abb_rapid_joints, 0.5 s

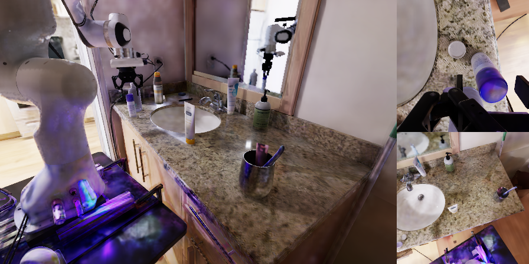R joints 27 1 15 -134 -1 134 -21, 379 326 117, -1 -3 -100, -89 46 -1, 66. Camera -87 -572 387, 66 61 -44, 68 -73 1
MoveAbsJ [26.6,1.1,14.6,-133.8,-1.1,133.9,-20.9], vmax, fine, tool0;
g_MoveTo 66.3;

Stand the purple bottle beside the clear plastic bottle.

MoveAbsJ [22.8,-8.0,11.2,-128.4,2.7,120.9,-30.0], vmax, fine, tool0;
g_MoveTo 65.6;
